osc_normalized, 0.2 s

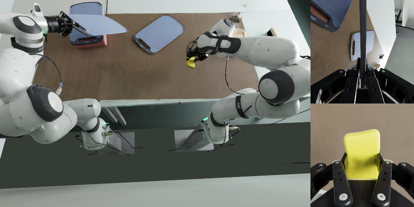R 375 -255 103, 6 36 -93, -10 -93 -36, 51. L 472 424 327, 55 -62 -57, 42 -38 82, 8. Camera -289 23 1041, 36 -2 -93, -4 -100 1

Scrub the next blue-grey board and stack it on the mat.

[0.000, 0.000, 0.000, 0.000, 0.000, 0.000, 0.74, -0.075, -0.224, 0.146, 0.204, 0.214, -0.091, 1.00]
